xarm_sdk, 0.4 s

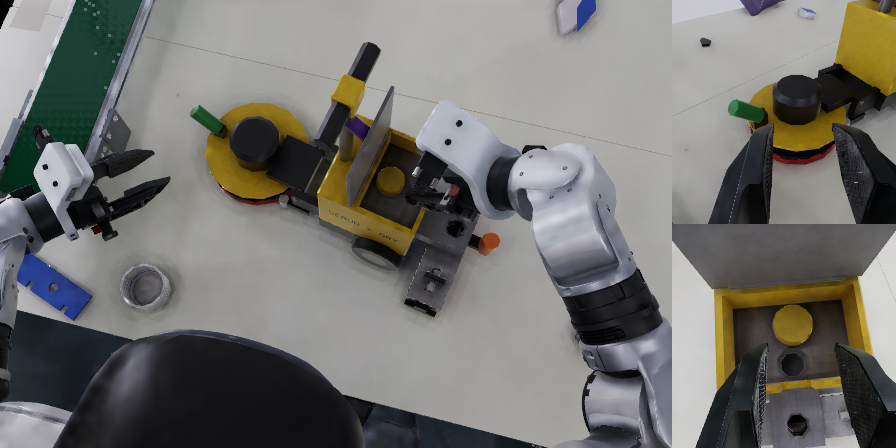R 323 -67 159, 19 64 -74, 96 -29 0, 36. L 277 215 127, 71 -65 -26, -67 -74 1, 32. Camera 83 -36 761, 27 7 -96, 24 -97 0
right.set_servo_cartesian([322.9, -67.1, 159.3, -179.7, -42.1, 72.8])
right.set_gripper_position(370)
left.set_servo_cartesian([276.7, 215.2, 126.8, 178.5, -74.7, -40.9])
left.set_gripper_position(334)

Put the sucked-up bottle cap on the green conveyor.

right.set_servo_cartesian([327.4, -53.2, 130.9, -180.5, -41.4, 78.7])
right.set_gripper_position(381)
left.set_servo_cartesian([276.8, 215.2, 126.7, 178.4, -74.6, -40.8])
left.set_gripper_position(342)
